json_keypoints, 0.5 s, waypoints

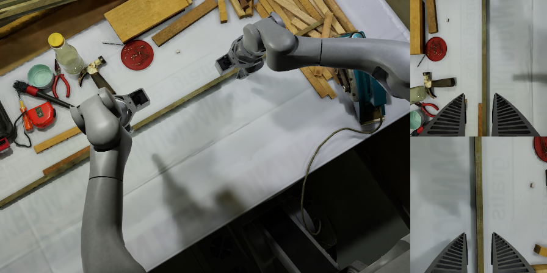R 637 -96 87, 19 3 -98, 98 -1 19, 43. L 628 274 204, 21 -9 -97, -98 -1 -21, 49. Camera 221 261 1381, 21 -13 -97, -51 -86 0
{"right": {"points": [614.5, -99.5, 204.9, 606.5, -95.2, 81.1, 668.3, -96.0, 93.1]}, "left": {"points": [602.6, 284.5, 321.0, 594.2, 273.1, 196.9, 661.8, 274.1, 211.5]}}

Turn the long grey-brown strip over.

{"right": {"points": [616.2, -94.5, 202.2, 606.6, -94.9, 78.6, 668.4, -94.2, 89.7]}, "left": {"points": [602.6, 284.4, 320.8, 593.7, 273.3, 196.7, 662.1, 274.4, 211.4]}}
